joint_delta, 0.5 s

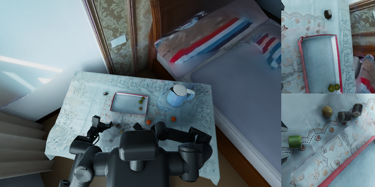R joints -23 -40 67 -134 -83 57 -61, 208 2 81, 33 37 -87, 75 -67 0, 36. L joints 46 26 19 -148 23 46 -11, 305 266 140, 74 -27 -61, -34 -94 0, 107. Camera 24 -17 1221, 42 0 -91, -1 -100 -1

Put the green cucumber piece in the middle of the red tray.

R490539535596609475604519
